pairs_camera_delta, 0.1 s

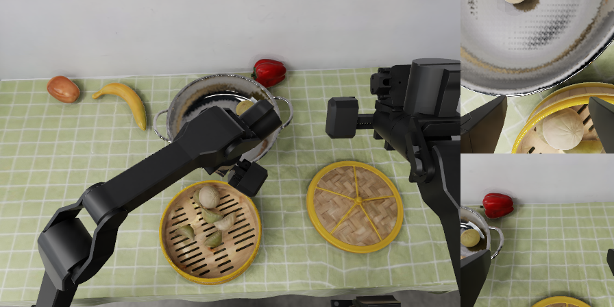R 245 -86 608, -1 -42 91, 100 -3 0, 86. L -26 23 742, -9 15 98, 83 55 -1, 61. Camera 806, -1 -42 -91

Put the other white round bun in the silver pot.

R: position x=+0 y=+0 z=+0 rotation rx=+0.0 ry=+0.0 rz=-0.1 | L: position x=-3 y=+44 z=-12 rotation rx=-0.8 ry=-6.0 rz=-5.9 grip=-1
